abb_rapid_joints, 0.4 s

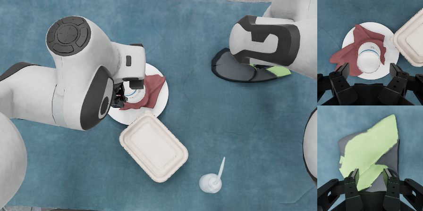R joints -8 20 2 -131 -2 151 33, 528 -306 60, 0 -1 -100, -99 -13 0, 46. L joints -12 -9 -12 -155 -15 154 34, 404 70 153, 11 -14 -98, -99 -2 -11, 75. Camera 152 -24 889, 25 0 -97, 2 -100 0
T_ROB_R: MoveAbsJ [-8.0,19.8,2.0,-131.3,-2.0,151.1,32.8], vmax, fine, tool0;
T_ROB_R: g_MoveTo 46.1;
T_ROB_L: MoveAbsJ [-11.6,-8.7,-12.3,-154.6,-15.3,154.4,33.5], vmax, fine, tool0;
T_ROB_L: g_MoveTo 74.9;

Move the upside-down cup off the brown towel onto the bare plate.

T_ROB_R: MoveAbsJ [-8.0,19.8,2.0,-131.3,-2.0,151.2,32.8], vmax, fine, tool0;
T_ROB_L: MoveAbsJ [-11.7,-6.9,-12.5,-154.2,-15.4,155.8,33.5], vmax, fine, tool0;
T_ROB_L: g_MoveTo 75.0;
